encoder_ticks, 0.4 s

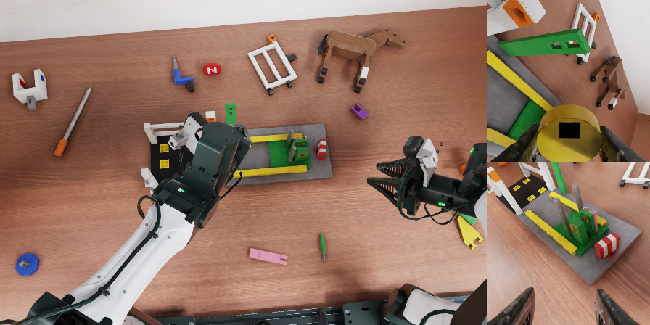R joints -31 81 43 -47 -63 -67, 268 -232 158, 48 74 -47, 73 -64 -26, 39. L joints -33 82 50 -5 -7 -80, 360 43 182, 72 -33 -61, 43 -47 77, 35. Camera 49 61 910, 33 -4 -94, -8 -100 1
1695,2966,2538,1515,1336,1287,39,1674,2982,2612,1993,1973,1138,35

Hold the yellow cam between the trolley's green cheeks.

1695,2967,2538,1515,1336,1287,38,1594,3021,2599,2101,1937,1035,22
